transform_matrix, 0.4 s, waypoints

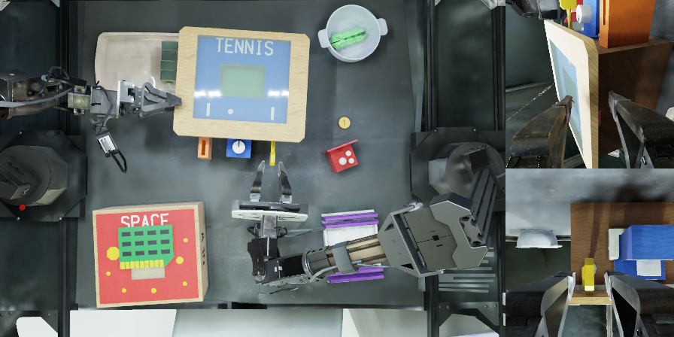R 16 -47 105, 94 -7 -35, 7 100 1, 28. L 139 149 143, -7 -94 -34, 3 34 -94, 36. Camera -10 6 886, 3 -2 -100, -1 -100 2
right matrix: -0.344 0.074 0.936 0.016 0.033 0.997 -0.066 -0.047 -0.938 0.008 -0.346 0.105; gripper: 0.028
left matrix: -0.997 0.027 -0.069 0.139 0.074 0.341 -0.937 0.149 -0.002 -0.940 -0.342 0.143; gripper: 0.036

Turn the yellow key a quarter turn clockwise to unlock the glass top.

right matrix: -0.340 0.080 0.937 0.023 0.028 0.997 -0.075 -0.050 -0.940 0.001 -0.341 0.101
left matrix: -0.997 0.029 -0.068 0.140 0.074 0.338 -0.938 0.142 -0.004 -0.941 -0.340 0.143; gripper: 0.035
